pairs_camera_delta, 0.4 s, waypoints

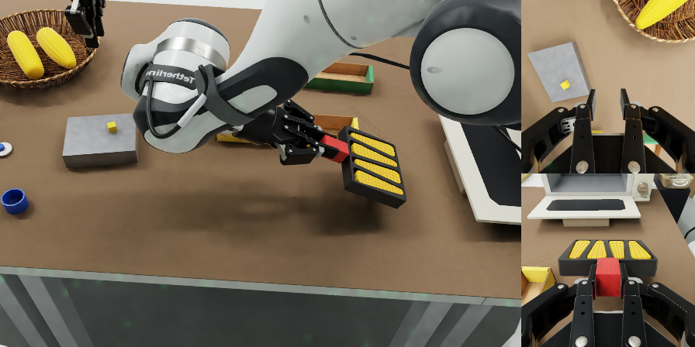R 114 -46 859, 90 30 31, -2 74 -67, 27. L -303 -252 941, -4 66 75, 8 -75 66, 35. Camera 721, 4 -66 -75

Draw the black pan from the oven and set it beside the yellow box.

R: position x=-53 y=+21 z=+17 rotation rx=+0.1 ry=+1.3 rz=+1.7 grip=-27 | L: position x=+0 y=+0 z=+0 grip=+1
